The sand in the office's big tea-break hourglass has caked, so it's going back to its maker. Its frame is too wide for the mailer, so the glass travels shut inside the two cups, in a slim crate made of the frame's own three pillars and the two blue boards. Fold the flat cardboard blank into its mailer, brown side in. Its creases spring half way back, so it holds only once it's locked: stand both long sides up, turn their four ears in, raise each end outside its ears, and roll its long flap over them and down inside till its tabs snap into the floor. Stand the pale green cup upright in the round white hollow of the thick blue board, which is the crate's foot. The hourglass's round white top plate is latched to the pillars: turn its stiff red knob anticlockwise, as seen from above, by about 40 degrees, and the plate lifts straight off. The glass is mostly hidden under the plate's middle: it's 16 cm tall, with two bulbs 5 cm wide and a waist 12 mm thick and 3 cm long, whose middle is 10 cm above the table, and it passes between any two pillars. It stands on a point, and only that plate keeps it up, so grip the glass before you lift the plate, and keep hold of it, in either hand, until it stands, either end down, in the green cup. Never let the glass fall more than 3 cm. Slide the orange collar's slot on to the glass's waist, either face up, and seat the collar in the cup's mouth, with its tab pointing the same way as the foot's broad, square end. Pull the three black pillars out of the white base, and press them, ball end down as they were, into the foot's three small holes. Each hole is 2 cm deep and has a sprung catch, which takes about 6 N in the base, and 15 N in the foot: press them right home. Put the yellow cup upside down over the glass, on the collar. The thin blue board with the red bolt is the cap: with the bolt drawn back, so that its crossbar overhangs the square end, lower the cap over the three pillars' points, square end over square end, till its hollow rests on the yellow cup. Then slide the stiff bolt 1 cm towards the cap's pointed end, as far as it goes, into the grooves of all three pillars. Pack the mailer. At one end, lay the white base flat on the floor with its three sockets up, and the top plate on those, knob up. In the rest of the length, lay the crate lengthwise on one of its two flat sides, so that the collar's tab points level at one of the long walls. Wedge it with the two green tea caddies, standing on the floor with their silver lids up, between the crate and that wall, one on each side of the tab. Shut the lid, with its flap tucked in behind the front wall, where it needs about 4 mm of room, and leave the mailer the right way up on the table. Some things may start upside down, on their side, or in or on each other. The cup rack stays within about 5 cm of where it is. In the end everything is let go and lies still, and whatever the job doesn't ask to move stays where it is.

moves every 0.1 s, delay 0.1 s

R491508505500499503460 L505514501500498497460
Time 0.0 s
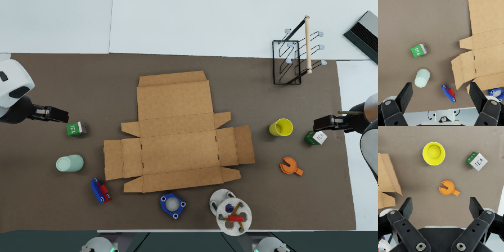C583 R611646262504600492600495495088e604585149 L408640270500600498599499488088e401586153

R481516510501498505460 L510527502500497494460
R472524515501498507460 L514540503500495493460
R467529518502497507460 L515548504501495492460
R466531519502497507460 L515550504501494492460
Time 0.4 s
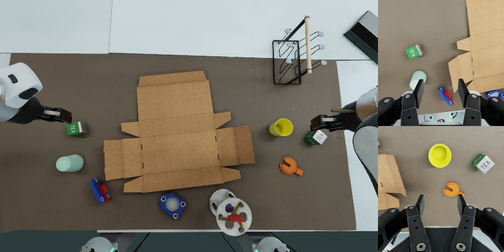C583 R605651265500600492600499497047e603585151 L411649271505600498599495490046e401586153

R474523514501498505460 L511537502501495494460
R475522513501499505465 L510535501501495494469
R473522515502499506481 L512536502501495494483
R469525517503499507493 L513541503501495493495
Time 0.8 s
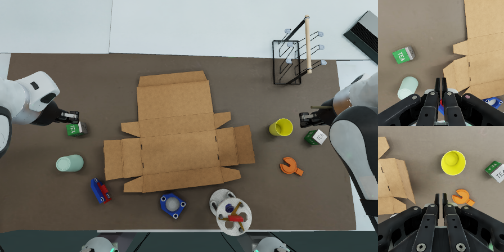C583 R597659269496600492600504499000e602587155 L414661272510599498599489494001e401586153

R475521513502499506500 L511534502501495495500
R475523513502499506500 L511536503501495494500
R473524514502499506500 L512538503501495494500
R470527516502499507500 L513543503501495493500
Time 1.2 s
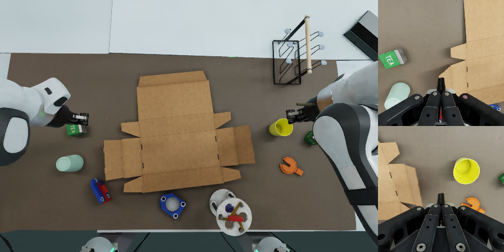C583 R590666273492599493600508500000e601588159 L417672272516599499599484497001e401586155

R476521513502499505500 L511534502501496495500
R476523513502499505500 L511536503501496495500
R474525514502498506500 L512537503501496494500
R470528515502498507500 L513543504501496493500
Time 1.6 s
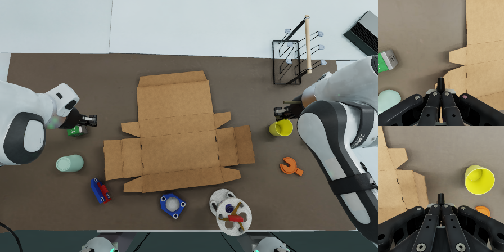C583 R583673276488599493599512501000e600590163 L419684273520598500598480502001e401587157

R477522512502498506500 L510534503501497494500
R477525513502498506500 L509537503501498495500
R476526514502498507500 L509539503502498494500
R473530515502497507500 L510544503502497493500
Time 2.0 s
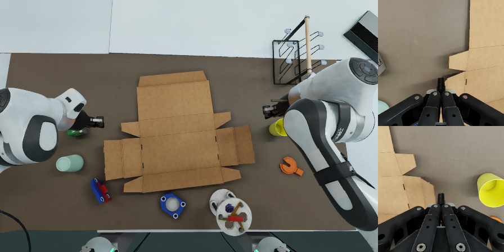C583 R577681280483598494599517503000e599592167 L421695273525597500597475505001e401588161

R479524512502498506500 L508535502502498495500
R478527513502498506500 L507533502501498495500
R477530514502498507500 L506531503502497494500
R475532514503497507500 L506531503502497493500
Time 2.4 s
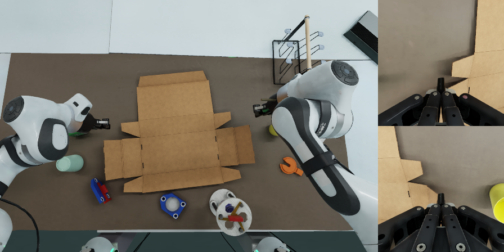C583 R571689283479598494598521504000e598595172 L423706273530595501595470508001e402590165

R476538514503497507500 L503533502502498495500
R477542513502497508500 L501534502501499497500
R479541512502497508500 L501532502
R484542510502497508500 L502527503
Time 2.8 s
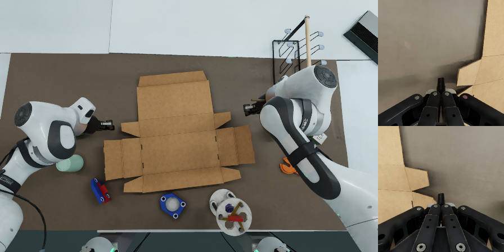C583 R564701286473596494596527507000e597599177 L423716273533594502594467510001e402592170

R488539508503497508500 L502522503
R492530506503498507500 L502516503
R495525504502499506500 L502509503
R497520503502499504500 L501504503
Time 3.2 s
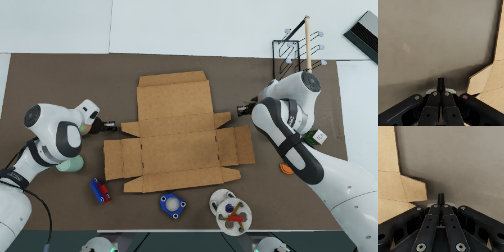C583 R562713288469595494594532509000e596603182 L423722273533595501594467510001e402594173

R497517502502499503500 L501501503
R497515502502500503500 L501500503
R497513502502500503500 L502500502
R498509502502500503500 L502500502
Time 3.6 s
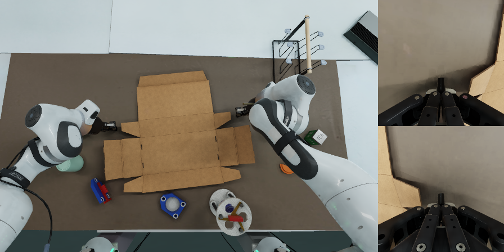C583 R561718288468595494594532509000e596605184 L423722273533594502594467510001e402594173

R498508502502500503500
R498507502502500503500
R498508502502499503500
R498509502502499503500
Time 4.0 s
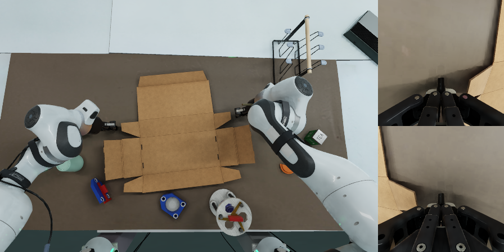C583 R562720288468595494594532509000e596606185 L424722274534594503594466510001e402594173

R498507502502500503500
R498505502502500503500
R497502502502500503500
R497500502502500503500
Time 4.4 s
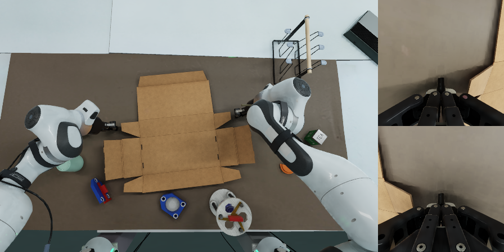C583 R562722288468595494594532509000e596606186 L424722274534594503594466510001e401594173

R498499502502500503500
R498500502502500503500
hold
hold
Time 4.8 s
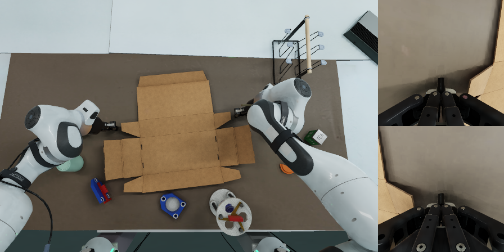C583 R561722289466594495594534509000e597606186 L424722274534594503594466510001e401594173

hold
hold
R499498499
hold
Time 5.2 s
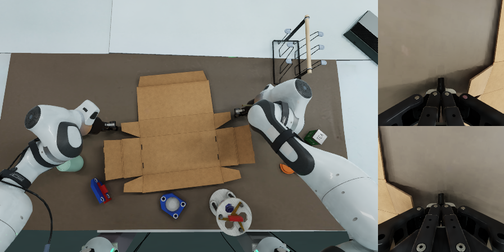C583 R561723289465594496593535509000e597606186 L424722274534594503594466510001e402594173

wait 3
R486497497 L515499502
R471496496 L529498504
R467496495 L533498504
R465487494 L536489504
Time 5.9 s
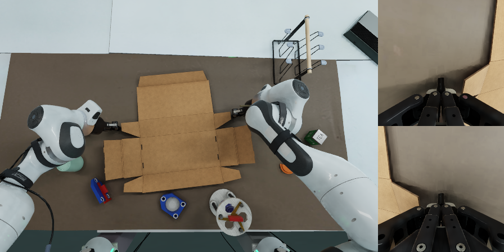C583 R555722288465593496593536511000e596606185 L429722274534594503594466508001e402594173

R468479493 L534480504
R472470493 L530471504
R474465491 L529464501
R476469490 L527465497
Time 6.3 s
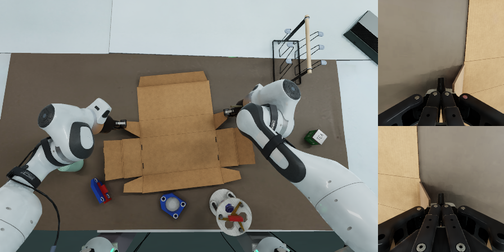C583 R546716287464593497593536511000e593604183 L438717275535593504593464509001e405594172

R479474490498501497500 L524469496
R485483492498501497500 L516477496
R489491493498501497500 L511484496498500503500
R495496495497501497500 L504490497498500503500
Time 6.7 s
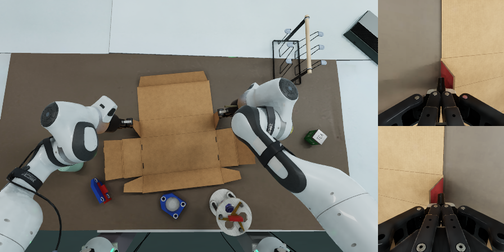C583 R539709285463593498592537512000e592602180 L446710275537593505592463509001e406592169

R499499496497501497500 L501493497498500503500
R501493497497501497500 L499486497498500503500
R502486497498501497500 L498480497498500503500
R502475498498501497500 L498469497498500503500
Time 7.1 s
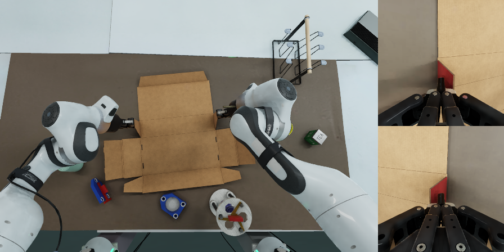C583 R539708285463593497592537512000e592601179 L446709275537593505592463509001e406592168

R502467498498502496500 L498462496498500504500
R508457486495502496500 L494452483495500505500
R515451474493501495500 L490447469493500505500
R523460463493501495500 L486454457493500506500
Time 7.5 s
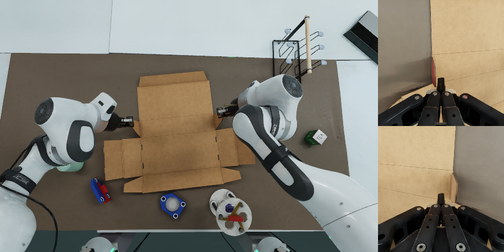C583 R538698282462592495592538511000e593598175 L448699273537593502592463509001e405590163

R529470458493501494500 L481465451493500506500
R531483455493502494500 L479477447494500506500
R532492452493502494500 L478487444493500507500
R531497450493502494500 L477492442493499507500
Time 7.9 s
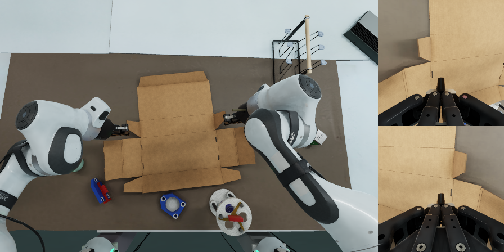C583 R543689271463593490592537510000e595593167 L446690262535593497593465510001e404586153

R530498451494502495500 L477494443494499507500
R530499450494502495500 L477496443494499507500
R530499449494501496500 L477497442494499507500
R529499450494501496500 L477497443494499506500
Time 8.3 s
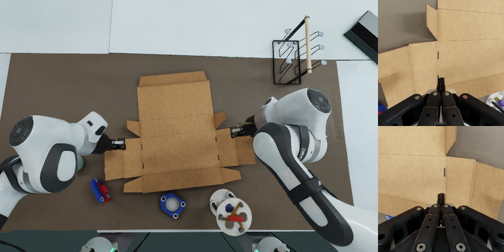C583 R549690258466593485593536507000e597588158 L443690248533594491594468512001e403584143

R529501450494500496500 L477499443494499506500
R529503450494500497500 L476501442494499507500
R528504452495500497500 L477502444495499507500
R528507453495500498500 L477505445495499507500
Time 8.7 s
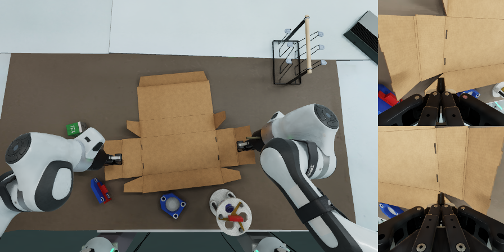C583 R555692245467592480594534504000e599585149 L440692233531594486595470513001e402583133

R528509453495500498500 L477507445495499506500
R527509454495500498500 L478508446495499506500
R525514456494500498500 L478513448495499506500
R524517458494500498500 L479517451495500507500
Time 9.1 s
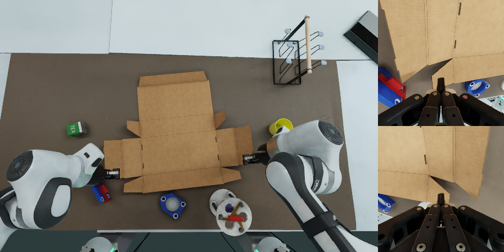C583 R562696232469592475594533502000e600584143 L437696220530594481595473514001e401583125

R522520461495500499500 L480519454495500507500
R519526470495500499500 L482525462495500507500
R516528479495500499500 L484528471495500507500
R511524488496500499500 L487524481496500506500
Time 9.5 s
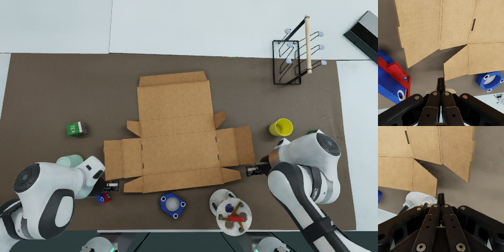C583 R566705221470590469595532501000e600583140 L433704209528593475596476516001e401583122

R507523496 L489523489498501506500
R505522502 L492521496499501505500
R503522505 L493521499499501505500
R502520505 L494520500499502504500
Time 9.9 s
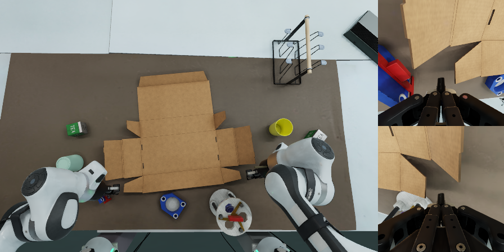C583 R568711219470590468595531500000e600583142 L432710206526593475596478517001e401583123

R501517505 L496518501499502503500
R501513506 L496514501499502503500
R500511506 L497512501499502503500
R500510506 L498512500499502502500
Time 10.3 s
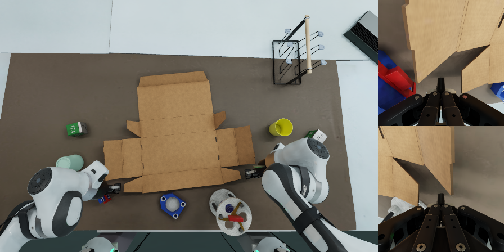C583 R568715219470590468595531500000e600584145 L431714206525593474596479517001e401583126

R500511505 L499512500499502502500
R500512505 L499513500
R499510505 L500510500
R499507505 L500507500
